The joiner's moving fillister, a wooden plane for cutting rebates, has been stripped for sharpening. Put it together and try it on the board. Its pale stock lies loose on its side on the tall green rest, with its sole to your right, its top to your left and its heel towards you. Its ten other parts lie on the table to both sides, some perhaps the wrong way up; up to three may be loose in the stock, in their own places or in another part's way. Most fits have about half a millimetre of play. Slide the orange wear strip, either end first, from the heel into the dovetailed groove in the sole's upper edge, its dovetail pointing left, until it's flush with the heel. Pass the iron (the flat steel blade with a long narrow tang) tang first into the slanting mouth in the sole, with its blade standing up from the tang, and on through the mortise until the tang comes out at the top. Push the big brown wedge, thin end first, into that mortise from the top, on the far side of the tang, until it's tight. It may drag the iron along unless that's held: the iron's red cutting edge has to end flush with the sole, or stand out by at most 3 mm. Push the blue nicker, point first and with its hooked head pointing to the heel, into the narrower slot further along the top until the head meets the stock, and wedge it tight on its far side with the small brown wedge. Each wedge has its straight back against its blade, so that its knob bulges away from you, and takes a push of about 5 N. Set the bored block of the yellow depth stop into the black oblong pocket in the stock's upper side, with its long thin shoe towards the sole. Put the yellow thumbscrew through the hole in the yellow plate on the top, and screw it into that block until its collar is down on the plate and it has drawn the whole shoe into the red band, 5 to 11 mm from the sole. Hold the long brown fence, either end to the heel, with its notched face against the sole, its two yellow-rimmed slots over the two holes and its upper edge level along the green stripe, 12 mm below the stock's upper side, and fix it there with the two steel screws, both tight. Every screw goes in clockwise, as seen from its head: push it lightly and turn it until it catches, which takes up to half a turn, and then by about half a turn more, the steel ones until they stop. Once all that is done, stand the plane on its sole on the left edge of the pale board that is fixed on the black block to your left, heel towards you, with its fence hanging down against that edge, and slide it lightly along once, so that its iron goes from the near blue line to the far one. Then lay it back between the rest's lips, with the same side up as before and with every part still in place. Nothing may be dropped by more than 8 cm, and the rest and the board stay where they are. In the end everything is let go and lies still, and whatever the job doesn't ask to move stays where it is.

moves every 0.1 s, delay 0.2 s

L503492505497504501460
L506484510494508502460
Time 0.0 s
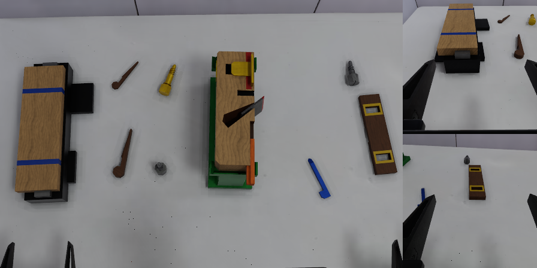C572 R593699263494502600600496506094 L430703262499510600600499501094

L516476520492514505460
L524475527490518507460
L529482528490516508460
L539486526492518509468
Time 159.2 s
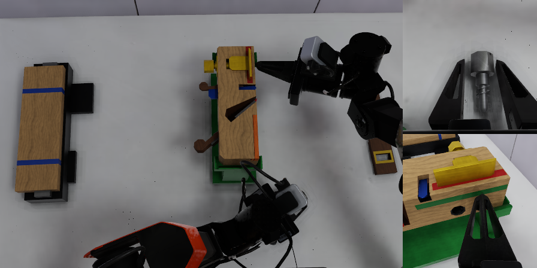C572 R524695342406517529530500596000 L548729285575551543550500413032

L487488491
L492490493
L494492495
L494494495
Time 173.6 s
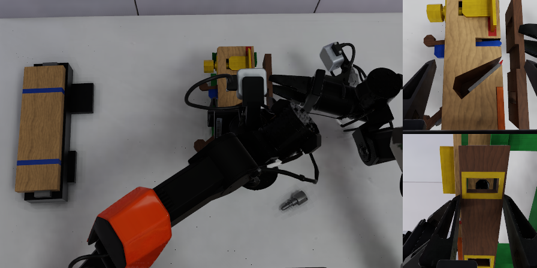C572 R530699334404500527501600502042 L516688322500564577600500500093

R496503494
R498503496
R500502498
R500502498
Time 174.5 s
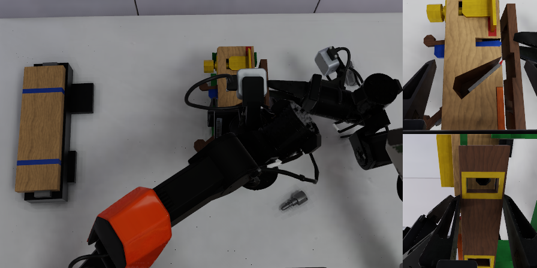C572 R529699332403500525500600502042 L516688322500564577600500500093

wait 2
R497500501
R494499502501501500490
R492500501 L499504501
R491500501 L498508501
R495500501 L497510500
R498499502 L497509500
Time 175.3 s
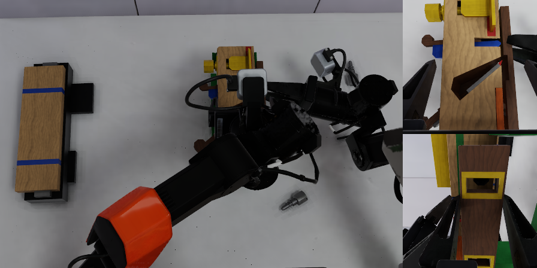C572 R526700332403500524500600501042 L517690322500564577600500501093

R500499502 L498505500
R500499502 L498505500
R500499502 L498506500
R500499502 L498506500
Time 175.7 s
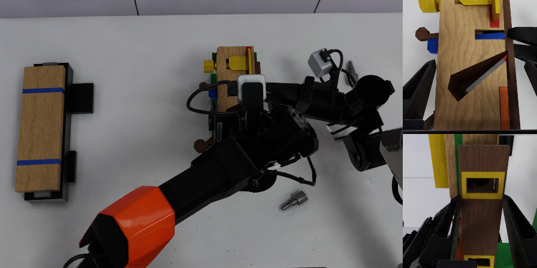C572 R526700332403500524500600501042 L517694322500564577600500501093

L498506500
L498504500
L498501500
L498499501
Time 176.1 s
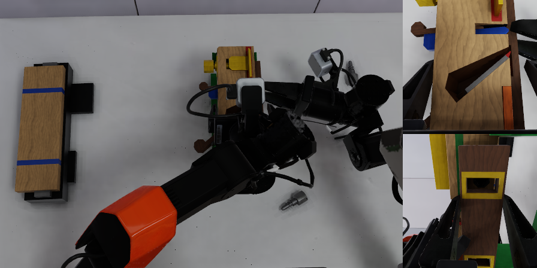C572 R526700332403500525500600501042 L517697322500564577600500501093

L498498501
L498498501
hold
hold
hold
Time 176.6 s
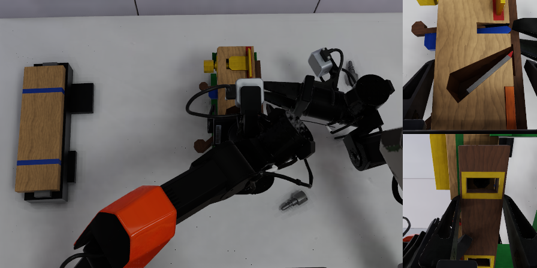C572 R526700332403500525500600501042 L516697322500564577600500501093

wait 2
L500500500499500500460
L500500500499500500460
L501500500500500500460
L501500500500500500460
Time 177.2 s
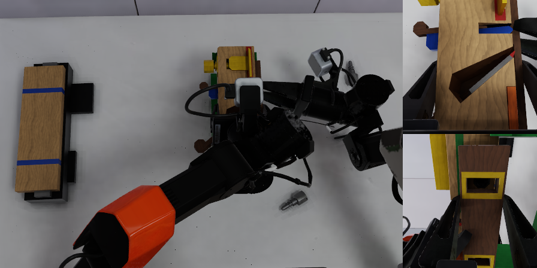C572 R525700332403500525500600501042 L516697322500564577600500500080

L500500500500500500460
hold
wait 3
L500500500500500500514
L500500500500500500511
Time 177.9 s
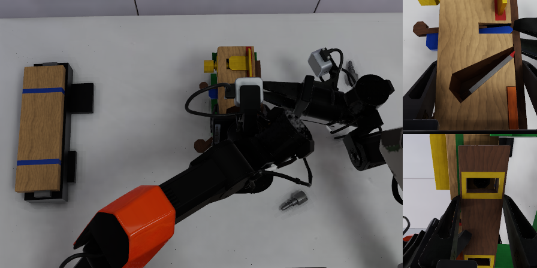C572 R525700332403500525500600501042 L516696322500564576600500500080

L500500500500500500508
hold
hold
hold
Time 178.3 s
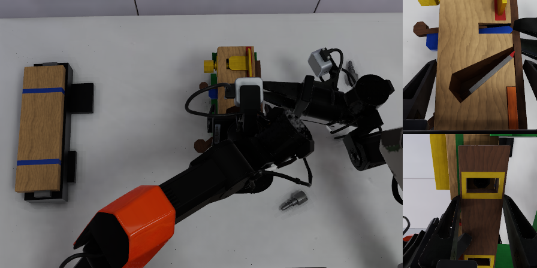C572 R525700332403500525500600501042 L516696322500564576600500500090

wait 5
R500500501
hold
hold
hold
hold
L500500500500500500460
L500500500500500500460
L500500500500500500460
L500500500500500500460
L500500500500500500460
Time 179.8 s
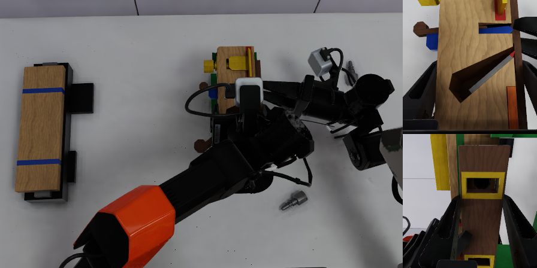C572 R525700332403500525500600501042 L516696322500564576600500500080

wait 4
R500500500500500500516
R500500500500500500516
R500500500500500500513
hold
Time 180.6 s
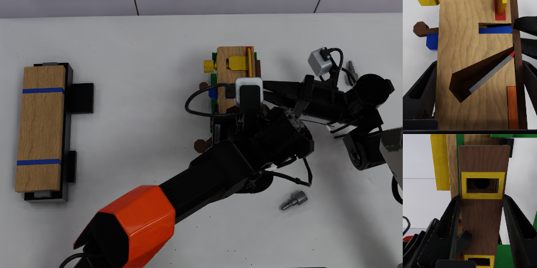C572 R525699332403500525500600501049 L516696322500564576600500500080

hold
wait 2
R508501496
R516501494
R521502501495502499486
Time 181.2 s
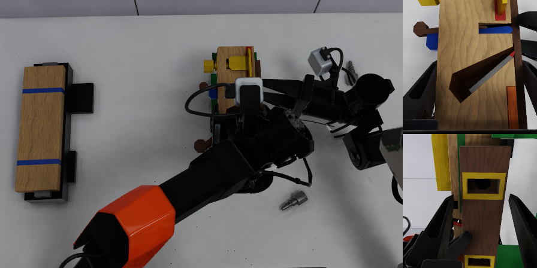C572 R526699332403499524500600502056 L516696322500565576600500500080

R522501508492504497486
R515502513488505495493
R508504517485506494500
R505503514485506493500
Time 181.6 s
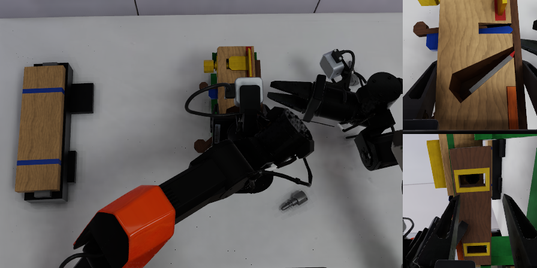C572 R533703334404507527504599489043 L516696322500565576600500500080

R505504510485505493500
R506504504484504493500
R506506501484504492500
R506506496484504491500
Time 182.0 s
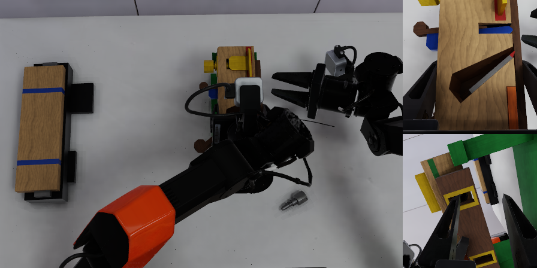C572 R534706337408524530513593466043 L516696322500565576600500500080

R506505492485504491500
R506505487485503491500
R506506484485503491500
R505506479485502490500
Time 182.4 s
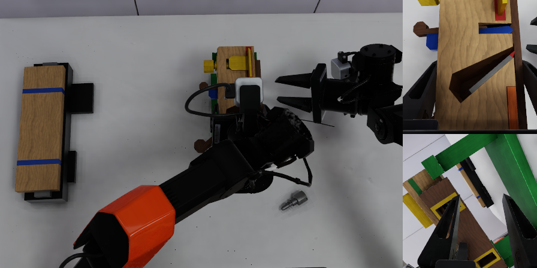C572 R537710335413541528521582447043 L516696322500565576600500500080

R505506475485501490500
R505505472485500490500
R506506470485500490500
R507505468485499489500
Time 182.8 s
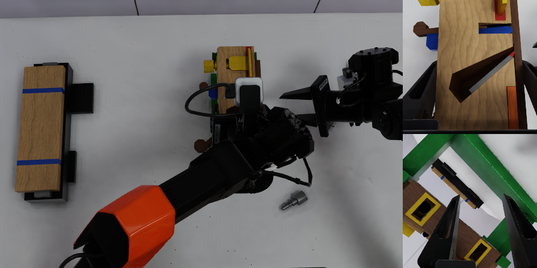C572 R540714327421558520530564429043 L516696322500565576600500500080

R508504466485499489500
R508503465486498489500
R509503463486498489500
R505501477492498493500
